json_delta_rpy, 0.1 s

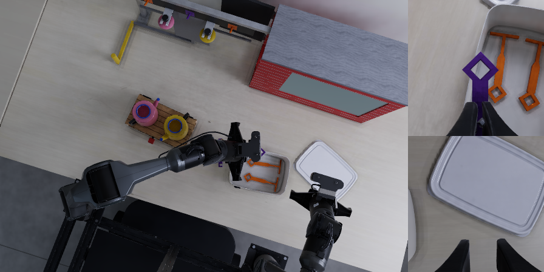R 262 -354 147, 39 -11 -92, 3 -99 13, 21. L 307 -123 134, 23 -50 -84, -93 -36 -4, 6. Camera 180 -35 1232, 12 4 -99, 34 -94 0

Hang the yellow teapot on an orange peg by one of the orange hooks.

{"right": {"position": {"x": 3.0, "y": 10.1, "z": -3.8}, "rotation": {"roll": -1.9, "pitch": 2.8, "yaw": 6.5}, "grip": 0.22}, "left": {"position": {"x": 13.9, "y": 22.6, "z": 8.2}, "rotation": {"roll": -3.5, "pitch": -2.6, "yaw": 5.3}, "grip": 0.00}}
